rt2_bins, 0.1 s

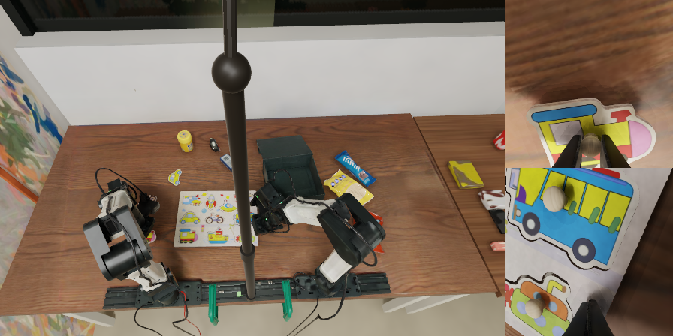R 206 -37 20, 9 42 -90, 29 -88 -37, 0. L 200 353 41, -2 -1 -100, -34 -94 1, 12. Camera -199 1 997, 56 -3 -82, -5 -100 0

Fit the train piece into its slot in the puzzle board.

0 128 128 128 128 128 128 255 127 121 132 128 129 130 255
